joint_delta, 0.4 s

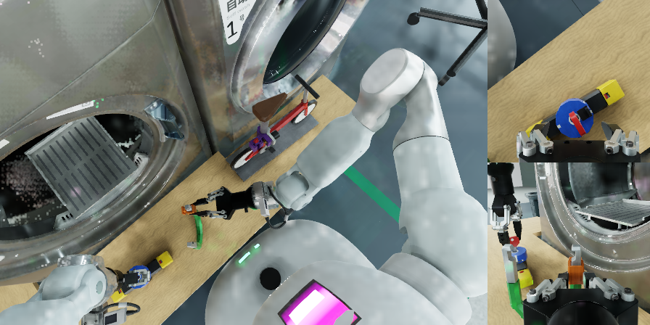R joints 15 45 -106 115 62 28 27, 396 41 343, 52 79 -32, 83 -55 -1, 24. L joints -70 -61 145 -115 57 -28 1, 361 282 321, 0 0 -100, 57 82 0, 80. Camera 203 13 1180, 23 -20 -95, -66 -75 0

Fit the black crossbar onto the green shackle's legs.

R491495512499495492496484 L533485503512497526502501
